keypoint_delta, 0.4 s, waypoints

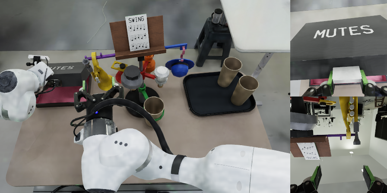R -153 560 421, -13 7 99, -99 2 -14, 87. L -441 821 597, -1 82 58, 100 0 1, 51. Camera 982, -1 84 54, 100 1 0

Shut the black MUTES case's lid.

R500500500 L499547475459500498540500498
